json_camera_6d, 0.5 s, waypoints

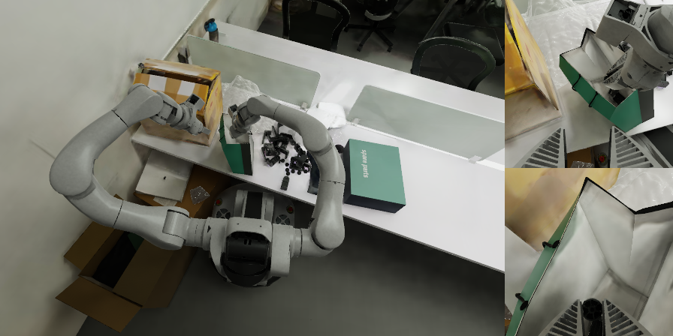R -87 -168 1354, -21 14 97, 86 -45 25, 20. L -207 -168 1125, 20 4 98, 82 54 -19, 45. Camera 1317, 2 -46 -89
{"right": {"position": [-0.087, -0.168, 1.354], "rotation": [-0.471, -0.882, 0.026, 0.856, -0.451, 0.253], "gripper": 0.020}, "left": {"position": [-0.207, -0.168, 1.125], "rotation": [0.539, -0.839, -0.071, 0.818, 0.542, -0.191], "gripper": 0.045}}

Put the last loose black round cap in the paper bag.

{"right": {"position": [-0.066, -0.180, 1.262], "rotation": [-0.464, -0.886, 0.028, 0.861, -0.443, 0.250], "gripper": 0.036}, "left": {"position": [-0.207, -0.168, 1.125], "rotation": [0.539, -0.839, -0.071, 0.818, 0.542, -0.191], "gripper": 0.045}}
